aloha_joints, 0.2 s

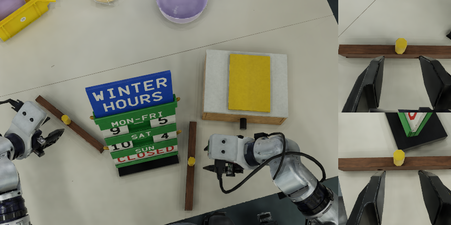R joints -15 -52 0 -38 14 56 67, 230 -116 79, 23 67 -71, 95 -32 -1, 37. L joints -50 47 -9 25 -2 37 -72, 386 196 75, 43 -59 -69, -80 -60 1, 39. Camera 77 9 939, 30 -8 -95, -24 -97 0
[-0.874, 0.816, -0.160, 0.442, -0.031, 0.652, -1.260, 0.48, -0.270, -0.900, -0.002, -0.665, 0.246, 0.971, 1.173, 0.45]

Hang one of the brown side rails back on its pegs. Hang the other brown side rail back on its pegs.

[-0.887, 0.770, -0.177, 0.491, -0.022, 0.620, -1.221, 0.48, -0.296, -0.861, 0.075, -0.667, 0.222, 0.991, 1.113, 0.46]
